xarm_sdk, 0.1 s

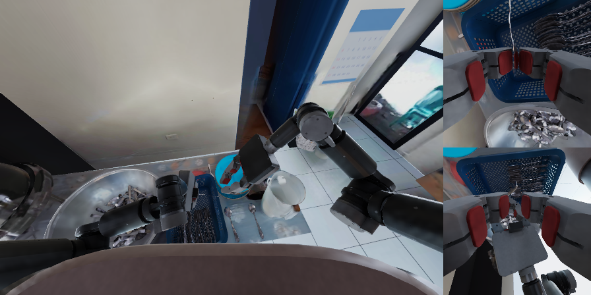R 356 -10 340, -12 54 -83, -99 -14 6, 27. L 381 144 179, 29 0 -96, -95 10 -29, 11. Base. Head 0 50. Camera 78 -1 943, 63 0 -77, 0 -100 0
right.set_servo_cartesian([355.9, -9.9, 340.4, 176.0, 33.6, -84.2])
right.set_gripper_position(215)
left.set_servo_cartesian([380.6, 143.7, 179.0, -163.2, 1.6, -95.4])
left.set_gripper_position(92)
base.move(0.0, 0.0, 0.0)
head.move(0.0, 50.3)

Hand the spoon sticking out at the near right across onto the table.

right.set_gripper_position(269)
left.set_servo_cartesian([380.6, 143.8, 178.9, -163.2, 1.6, -95.5])
left.set_gripper_position(88)
